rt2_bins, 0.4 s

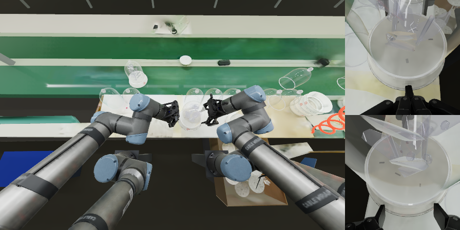R 279 -189 120, -5 52 -85, 100 8 -1, 76. L 264 -31 128, 4 -52 -85, -100 -9 1, 0. Camera 71 -1 755, 33 0 -94, 0 -100 1

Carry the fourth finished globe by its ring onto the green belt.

0 144 132 162 128 128 128 36 145 132 162 128 128 128 255
